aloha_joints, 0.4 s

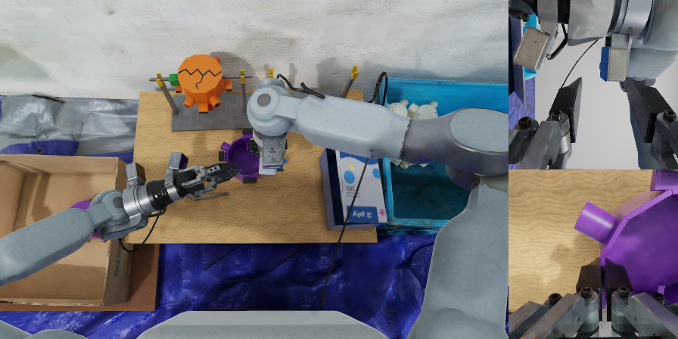R joints 18 68 -73 87 -18 22 -70, 449 -21 259, 1 2 -100, -2 100 2, 4. L joints 20 -21 62 -102 -134 25 51, 363 56 446, 28 -95 17, 6 19 98, 38. Camera 143 1 1184, 28 1 -96, 0 -100 -2
[0.349, -0.368, 1.082, -1.782, -2.335, 0.434, 0.893, 0.37, 0.306, 1.187, -1.277, 1.524, -0.311, 0.387, -1.230, 0.04]

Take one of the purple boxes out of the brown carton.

[0.342, -0.368, 1.090, -1.782, -2.338, 0.430, 0.893, 0.37, 0.305, 1.215, -1.322, 1.478, -0.296, 0.382, -1.204, 0.00]
